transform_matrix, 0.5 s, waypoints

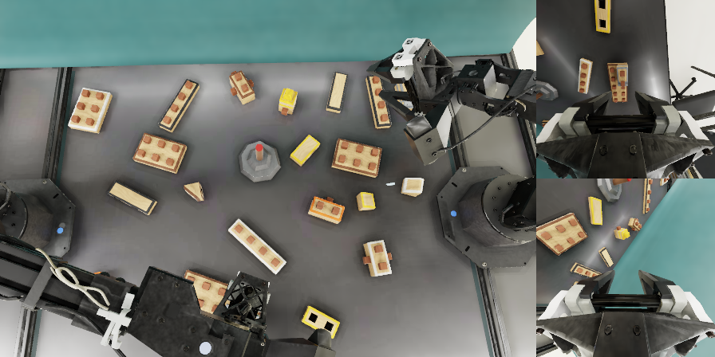R 202 -216 189, 48 59 -65, 37 54 76, 51. L -178 37 132, 0 4 -100, -93 36 1, 50. Camera -120 -7 704, 29 -2 -96, -3 -100 1
right matrix: -0.794 0.369 0.483 0.202 0.606 0.537 0.587 -0.216 -0.043 0.759 -0.650 0.189; gripper: 0.051
left matrix: -0.357 -0.934 0.005 -0.178 -0.933 0.357 0.038 0.037 -0.037 0.009 -0.999 0.132; gripper: 0.050

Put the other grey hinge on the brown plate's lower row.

right matrix: -0.904 0.143 0.404 0.264 0.239 0.950 0.199 -0.306 -0.355 0.276 -0.893 0.140; gripper: 0.050
left matrix: -0.353 -0.935 0.012 -0.175 -0.934 0.353 0.053 0.038 -0.054 0.008 -0.999 0.126
